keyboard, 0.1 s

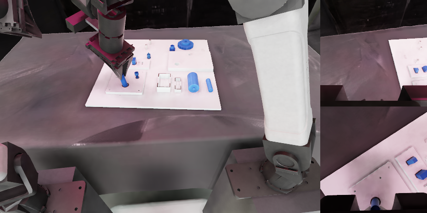R -121 335 439, -28 91 31, 59 -9 80, 13. L -333 219 463, 13 59 80, 99 -1 -15, 26. Camera 393, -2 73 68, 100 3 0

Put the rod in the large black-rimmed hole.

R> r1 z19
